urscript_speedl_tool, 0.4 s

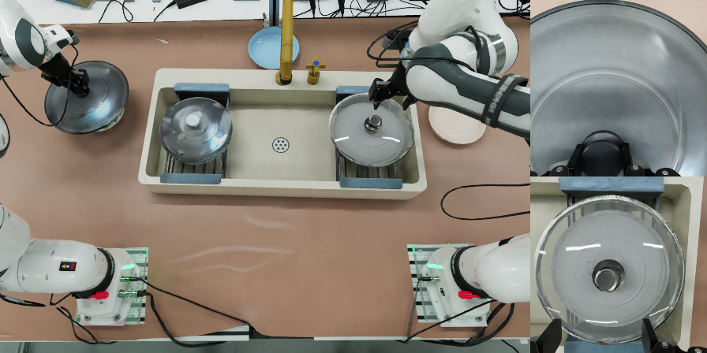R 320 735 445, -1 100 -2, 100 1 -3, 74. L -625 879 605, 3 100 1, 100 -3 -5, 38. Camera 1035, -2 95 32, 100 2 0

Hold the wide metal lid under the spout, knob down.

speedl(in_tool([0.000, 0.000, 0.000, 0.00, 0.00, 0.00]), a=5) # right
rq_move(44) # right
speedl(in_tool([-0.027, 0.090, -0.105, -0.04, 0.00, -0.01]), a=5) # left
rq_move(255) # left
